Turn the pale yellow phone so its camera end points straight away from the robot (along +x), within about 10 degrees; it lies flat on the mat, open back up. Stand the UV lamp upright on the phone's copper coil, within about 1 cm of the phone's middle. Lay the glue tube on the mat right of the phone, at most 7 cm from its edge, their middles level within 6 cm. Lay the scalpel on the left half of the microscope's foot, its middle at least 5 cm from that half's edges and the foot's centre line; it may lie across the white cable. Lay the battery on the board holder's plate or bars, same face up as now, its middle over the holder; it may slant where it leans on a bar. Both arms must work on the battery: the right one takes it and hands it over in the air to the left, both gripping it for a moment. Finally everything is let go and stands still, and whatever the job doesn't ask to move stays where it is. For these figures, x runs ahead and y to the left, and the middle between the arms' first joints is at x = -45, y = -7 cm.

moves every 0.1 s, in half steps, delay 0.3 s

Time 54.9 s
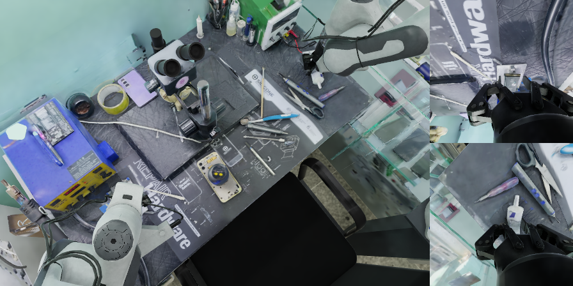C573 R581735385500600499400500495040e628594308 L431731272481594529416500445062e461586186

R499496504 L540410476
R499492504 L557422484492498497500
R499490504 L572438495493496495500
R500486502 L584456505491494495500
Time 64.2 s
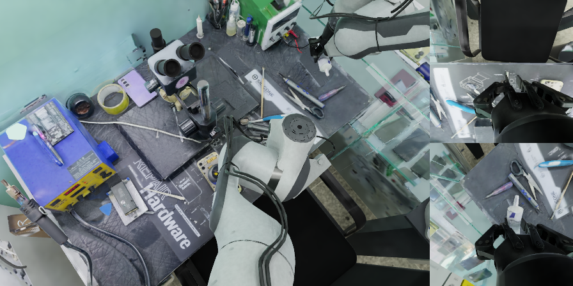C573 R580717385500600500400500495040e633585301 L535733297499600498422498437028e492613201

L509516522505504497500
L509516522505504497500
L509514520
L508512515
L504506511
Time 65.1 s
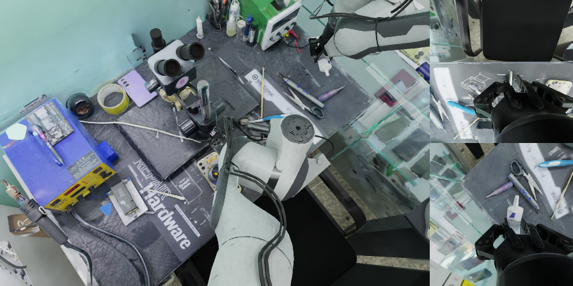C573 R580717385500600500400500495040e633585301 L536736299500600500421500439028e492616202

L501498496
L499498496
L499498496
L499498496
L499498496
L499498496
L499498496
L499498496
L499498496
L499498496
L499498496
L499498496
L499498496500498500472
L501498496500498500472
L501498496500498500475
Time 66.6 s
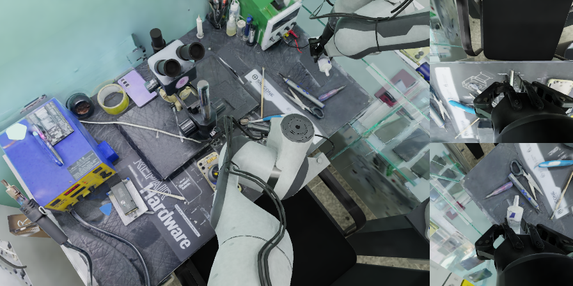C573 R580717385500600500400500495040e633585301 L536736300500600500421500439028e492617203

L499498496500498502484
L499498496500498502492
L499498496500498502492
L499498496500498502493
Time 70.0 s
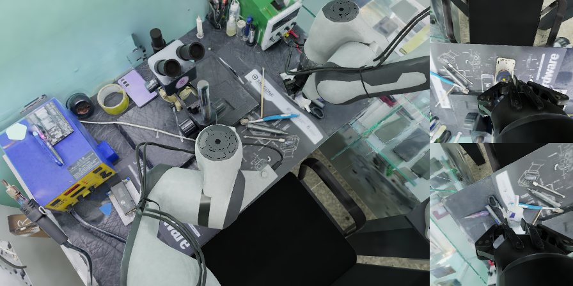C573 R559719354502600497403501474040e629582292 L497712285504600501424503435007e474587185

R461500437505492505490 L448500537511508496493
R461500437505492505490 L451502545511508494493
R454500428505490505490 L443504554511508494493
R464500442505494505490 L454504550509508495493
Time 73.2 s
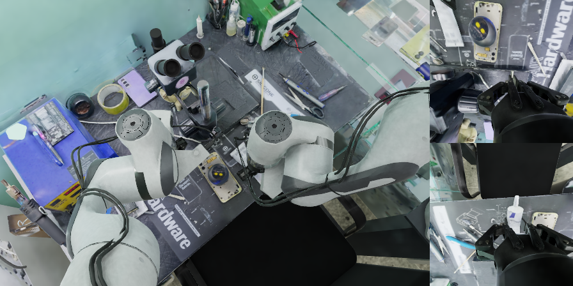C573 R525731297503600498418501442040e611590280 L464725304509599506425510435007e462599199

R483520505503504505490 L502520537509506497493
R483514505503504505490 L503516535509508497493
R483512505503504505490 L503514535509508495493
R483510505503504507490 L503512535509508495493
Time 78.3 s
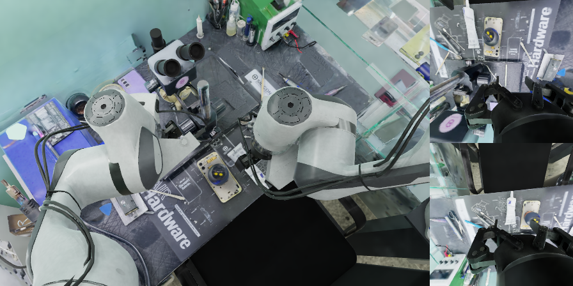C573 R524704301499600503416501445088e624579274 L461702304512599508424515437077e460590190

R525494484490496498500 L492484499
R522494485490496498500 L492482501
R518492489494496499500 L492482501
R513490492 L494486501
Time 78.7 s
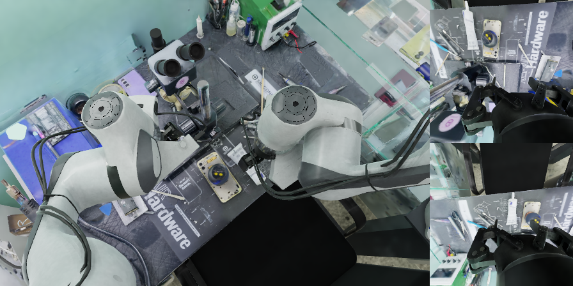C573 R525703300500600503416501445088e626578274 L460701302512599508424514437087e460588188

R509492495 L496494499
R505496497
hold
L500504502
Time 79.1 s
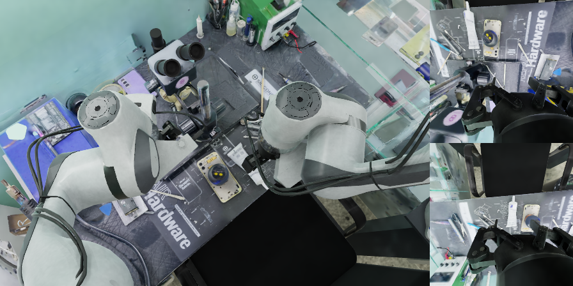C573 R528703299500600500417500444088e628577274 L460699303512599509424515437087e460588187

R498504502 L499502504
R496504501 L501502504
R496502501 L501502504
R496502501 L501502504
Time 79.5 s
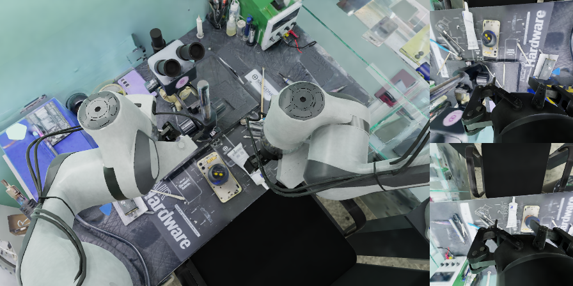C573 R528702298500600500417500444088e629577273 L459699302511599509423514438087e460587187

R496502501 L501500504
R496502501 L499502504
R496502501 L499500504
R496502501 L499502504
R496502501 L499502504
R496502501 L499502504
R496502501
R496502501
R496502501
R496502501
R496500501
R496500501
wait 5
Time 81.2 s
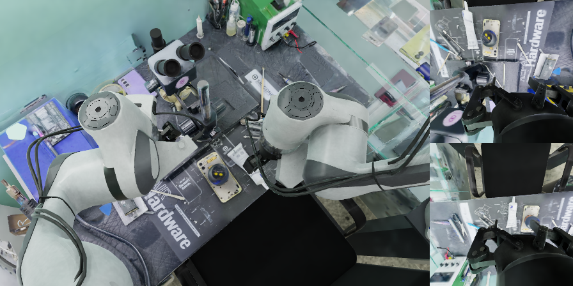C573 R528702298500600499417500444088e628577273 L459699302511599509423514438087e460587187

hold
hold
hold
hold
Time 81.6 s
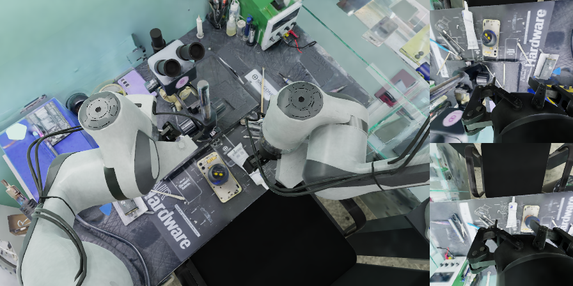C573 R528702298500600499417500444088e628577273 L459699302511599509423514438087e460587187

hold
hold
hold
hold
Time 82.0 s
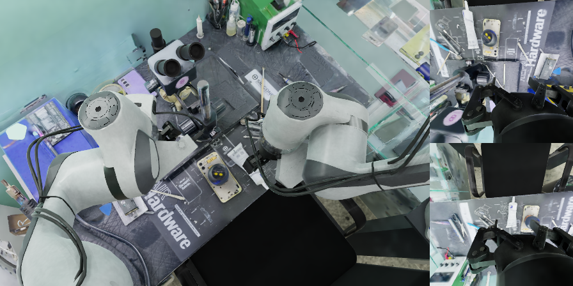C573 R528702298500600499417500444088e628577273 L459699303511599509423514438087e460587187

hold
hold
hold
hold
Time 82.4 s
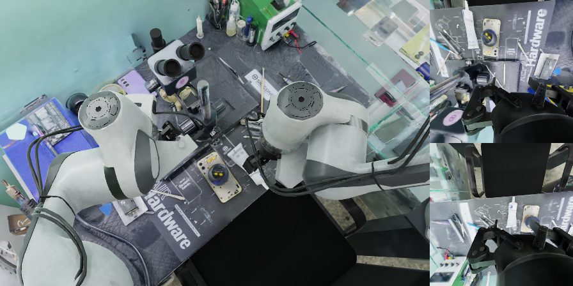C573 R528702298500600499417500444088e628577273 L459699303511599509423514438087e460588187

done
